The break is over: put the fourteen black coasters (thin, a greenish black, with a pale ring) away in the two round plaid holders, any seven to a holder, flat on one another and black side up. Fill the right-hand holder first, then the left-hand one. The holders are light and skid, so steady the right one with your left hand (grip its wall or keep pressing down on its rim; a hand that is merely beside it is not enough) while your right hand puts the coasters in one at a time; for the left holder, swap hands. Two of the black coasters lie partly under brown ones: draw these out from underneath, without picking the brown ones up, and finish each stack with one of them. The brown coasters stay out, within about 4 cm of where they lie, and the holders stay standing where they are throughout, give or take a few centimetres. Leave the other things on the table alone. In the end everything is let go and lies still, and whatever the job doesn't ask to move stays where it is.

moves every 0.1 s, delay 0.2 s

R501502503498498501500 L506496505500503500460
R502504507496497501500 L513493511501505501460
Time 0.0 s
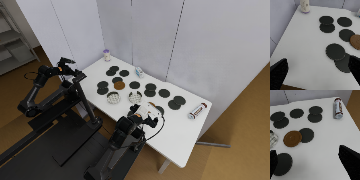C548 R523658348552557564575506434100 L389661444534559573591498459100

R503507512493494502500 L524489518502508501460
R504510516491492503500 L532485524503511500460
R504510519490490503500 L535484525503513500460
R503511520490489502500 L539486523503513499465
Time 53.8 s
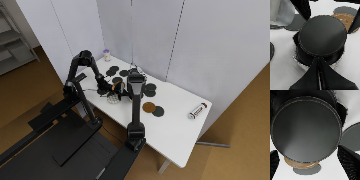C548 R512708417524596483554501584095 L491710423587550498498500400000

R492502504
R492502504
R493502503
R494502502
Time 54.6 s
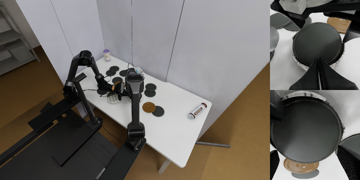C548 R508710420525595483552502585095 L491710423587550498498500400000

R498500499
hold
hold
hold
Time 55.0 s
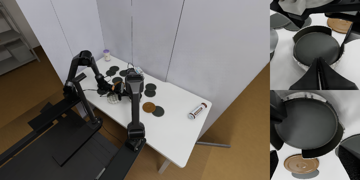C548 R508710421525595483552502585099 L491710423587550498498500400000

R505494496501501503500
R511488492503501505500
R519484495505505508500
R526482501508510510500
R525488511509516510500
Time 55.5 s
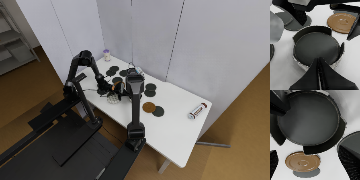C548 R510708419522596483553503585099 L491710423587550498498500400000

R521495518509520509500
R519498524510522508500
R518501527510523507500
R518503527509524506500
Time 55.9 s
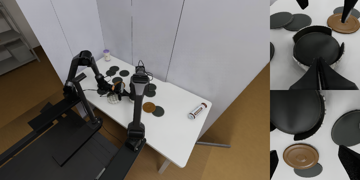C548 R518704420510599487567503574099 L491710423587550498498500400000

R519504527509525505500
R520505527508525504500
R520505528508525503500
R521506528507526502500
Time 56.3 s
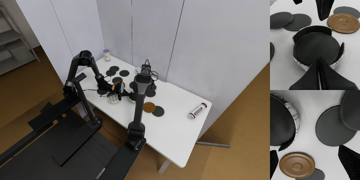C548 R524705428502600493584502554099 L491710423587550498498500400000

R521507527506526501500
R515505519505518501500
R513504516504516501500
R512504515503514500500
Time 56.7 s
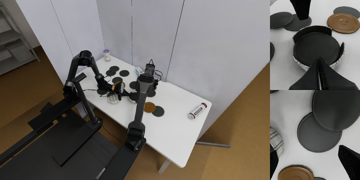C548 R530707436500600499595501530099 L491710423587550498498500400000

R513504516503515500500
R511503512502513500500
R510502509502511500500
R509502507501509500500
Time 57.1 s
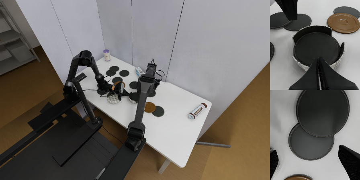C548 R534709441500600502599499515099 L491710423587550498498500400000

R509502507501508500500
R509502507501508500500
R509502507501508500500
R508501505501507500500
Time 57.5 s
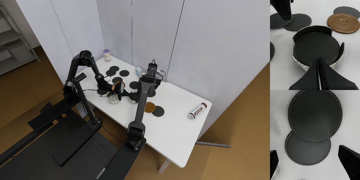C548 R536710444500600503600499506099 L491710423587550498498500400000

R506501503501505500500
R505500501501503500500
R504499501
R504499501
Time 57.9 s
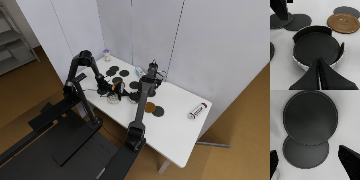C548 R537710445500600504600500500099 L491710423587550498498500400000

R504500501
R503499501
R503499501
R503499501
R503499501
R503499501
R503500501
R502500501
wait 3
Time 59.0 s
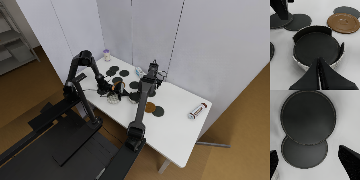C548 R538710445500600504600500499099 L491710423587550498498500400000

R501506501500500501500
R502513502500500502500
R502519503500500503500
R502521504501500504500
R501517507502499503500
R501513509503499501500
R500507512503498500500
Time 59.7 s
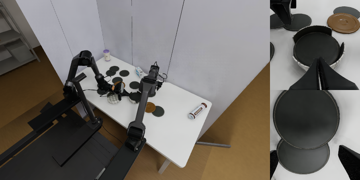C548 R539716444497600502600503497099 L491710423587550498498500400000

R500503515503498500500
R500501516
R499500514
R498501508
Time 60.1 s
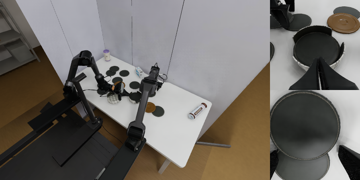C548 R540719448497600504600503496099 L491710423587550498498500400000

R497503503
R496503501
R496503501
R497501500499499501481
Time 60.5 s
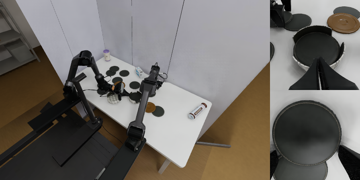C548 R540719450497600506600503496099 L491710423587550498498500400000

R497501500499499501481
R496501500500499501483
R496501500500499500483
R497501500500499500483
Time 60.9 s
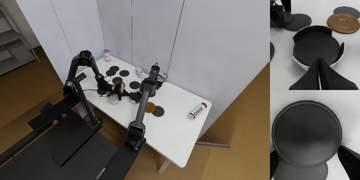C548 R540720451497600505600503496098 L491710423587550498498500400000

R496492498
R496482497501498500490
R495477484499491500490
R494473472497484499490
R495480477497485499490
R496485473498483499490
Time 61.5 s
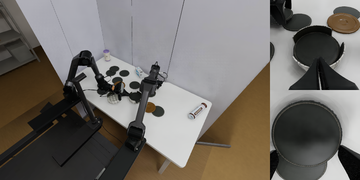C548 R540716448497600504600503500098 L491710423587550498498500400000

R497487467498480499490
R497490472498483499490
R497488474500482497490
R495487471500481497490
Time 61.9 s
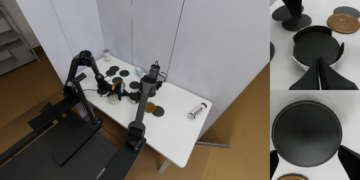C548 R537711437496600498598505519098 L491710423587550498498500400000

R496489476500483497490
R488491477499484496490
R481492476498483495490
R476493474497483495490
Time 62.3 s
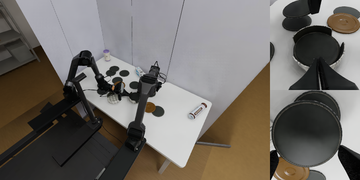C548 R535707428497600496594505534098 L491710423587550498498500400000

R470494477497484495490
R468496481497486495490
R469497485498489495490
R473498488498491496490
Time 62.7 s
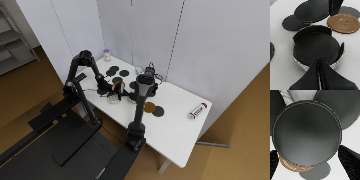C548 R527705419502600491587503549098 L491710423587550498498500400000

R484498493499495497490
R487499495500496497490
R488499495500496497490
R487499494500496498490
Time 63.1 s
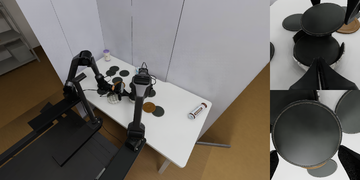C548 R519705415506599488583502556098 L491710423587550498498500400000

R488499496500496498490
R490499497500497498490
R491499497500497498490
R492498497500497498490
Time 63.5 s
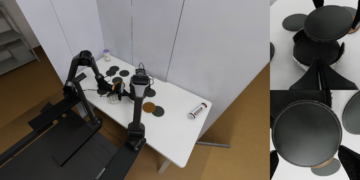C548 R515705413508599487581502558098 L491710423587550498498500400000

R492498497500497498490
R493499497500497498490
R496499498
R498499499
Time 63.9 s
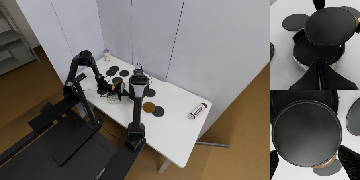C548 R513705412509599486580501560098 L491710423587550498498500400000

hold
hold
hold
hold
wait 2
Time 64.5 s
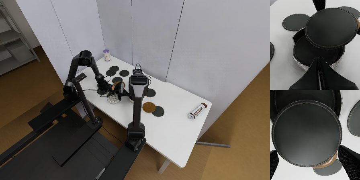C548 R512704412510599486580500561098 L491710423587550498498500400000

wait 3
R497505504498500500490
R493509508496500500490
R491513512495501499490
R490515512494501499490
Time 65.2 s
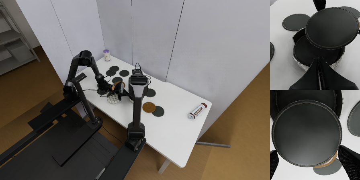C548 R511705412511598486579500561098 L491710423587550498498500400000

R491512510495501499490
R492509508496501500490
R494505507
R495503506
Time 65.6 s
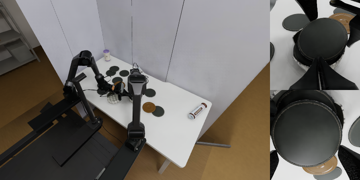C548 R508709417511598483579501561097 L491710423587550498498500400000

R495501505
R495501503
R496502501
R497502500
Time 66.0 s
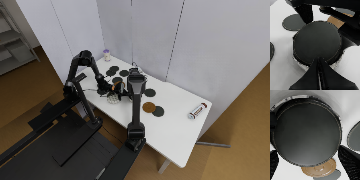C548 R507709419512598483579501561097 L491710423587550498498500400000

R498502500499500501514
R498502500
R498502500
R498502500
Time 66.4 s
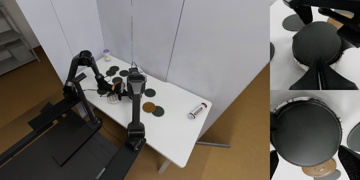C548 R506709420512598482579501561098 L491710423587550498498500400000

R498502500
R498502500
R502496495501501501500
R506490490502500503500
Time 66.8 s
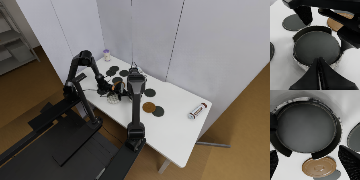C548 R506709420512598482579501561099 L491710423587550498498500400000

R520486490506500505500
R532483496510499507500
R532487500510500505500
R533493509509499504500
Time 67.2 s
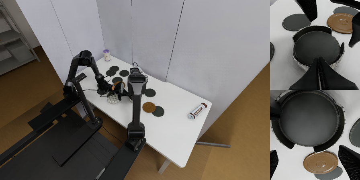C548 R509707416509598483579503561099 L491710423587550498498500400000

R534499515507499503500
R536502519507498503500
R539505522507499503500
R538508521506499502500
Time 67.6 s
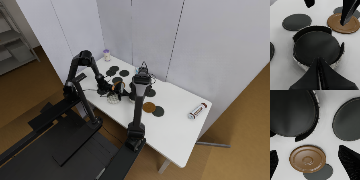C548 R520704419504600491579502562099 L491710423587550498498500400000

R534508518505499501500
R527507515504499501500
R522506513503499501500
R518505511
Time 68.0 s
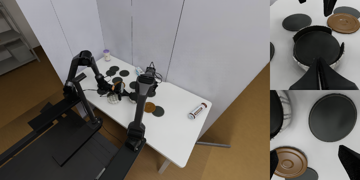C548 R531707425501600496579501562099 L491710423587550498498500400000

R516504509
R514503507502499500500
R512502505
R511502504
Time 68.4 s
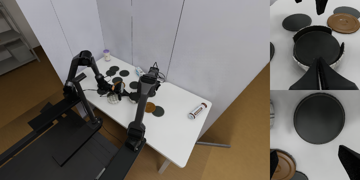C548 R537709428501600499578500563099 L491710423587550498498500400000

R510502504
R510503505
R510502504
R507501502
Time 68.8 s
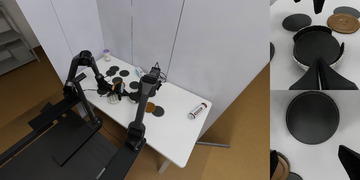C548 R540710430501600500578500563099 L491710423587550498498500400000

R504500500
R502500499
R502500499
R502500499
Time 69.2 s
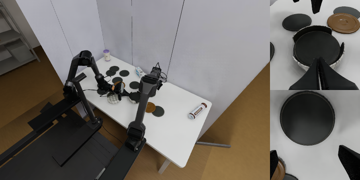C548 R541710431501600500578499563099 L491710423587550498498500400000

R502500499
R502500499
R502500498
R502500498
R501500498
R501500498
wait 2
R501508498
R502516498
R502522499
R501526499
R500522502
R500517504
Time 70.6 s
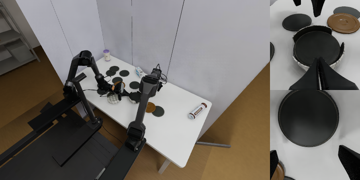C548 R541715430500600499578501563099 L491710423587550498498500400000

R497510507
R495505510
R494503512
R492501514
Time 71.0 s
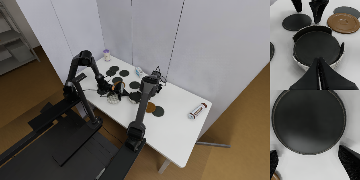C548 R541720430500600498578502563099 L491710423587550498498500400000

R493501510
R496503507
R498502504502501500481
R499502503501501500481
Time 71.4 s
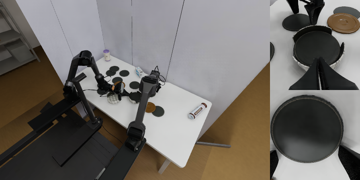C548 R540720433500600499577500563099 L491710423587550498498500400000

R499502502501501500485
R499502502501501500485
R499502502501501500485
R499495501
R499488501
R491476496500498499490
R485464491500496498490
R475464484499493498490
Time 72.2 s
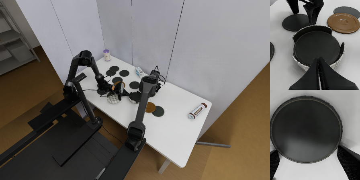C548 R539720433500600500577500563095 L491710423587550498498500400000

R470471478497490497490
R470479475496489496490
R470485473496489495490
R473488475496491494490
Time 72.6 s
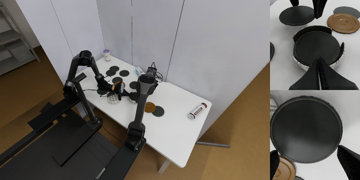C548 R531709429501600499572500569095 L491710423587550498498500400000

R477490479496492494490
R482491483497494494490
R489493488498496496490
R491496489498497495490
